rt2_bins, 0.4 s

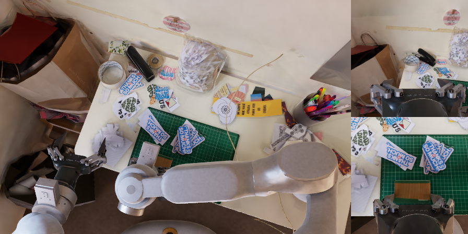R 367 41 28, 24 -8 -97, -28 -96 1, 85. L 428 217 177, 83 -12 -55, -14 -99 1, 102. Camera 267 -24 1103, 22 1 -97, 3 -100 0

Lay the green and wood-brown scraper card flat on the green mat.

0 129 127 117 128 128 128 49 128 128 128 128 128 128 0
